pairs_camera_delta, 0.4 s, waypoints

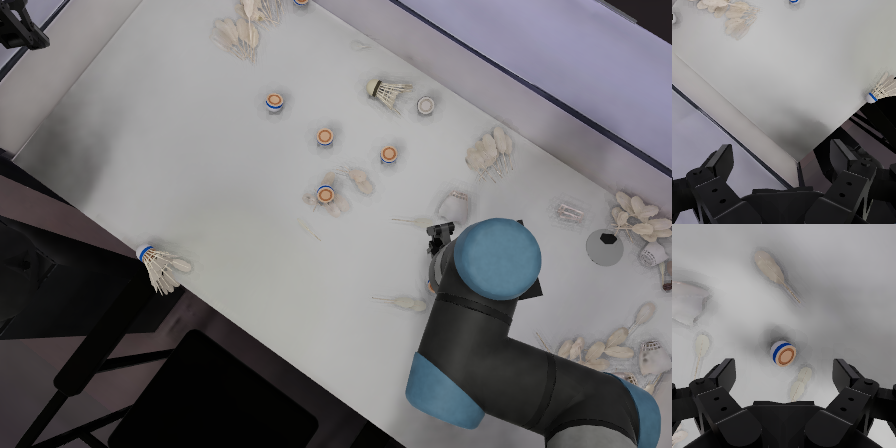R 151 82 806, 0 18 98, 21 96 -18, 85. L -324 -236 610, -2 17 98, 21 96 -17, 85. Camera 865, 0 -17 -99

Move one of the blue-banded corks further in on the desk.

R: position x=+1 y=+3 z=+28 rotation rx=+0.5 ry=+0.2 rz=+0.0 grip=-31 | L: position x=+0 y=+0 z=+0
